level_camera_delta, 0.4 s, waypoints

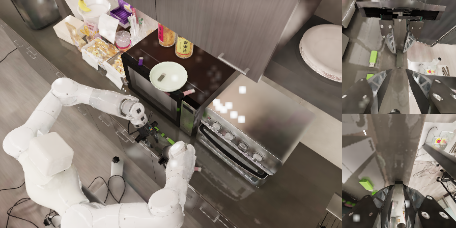R -43 1224 484, -39 85 36, -67 0 -74, 18. L -86 1202 524, 37 87 -33, -67 0 -75, 32. Camera 1242, 0 86 51, 100 0 0

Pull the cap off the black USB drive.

R500500500500500500482 L513525486500500500501
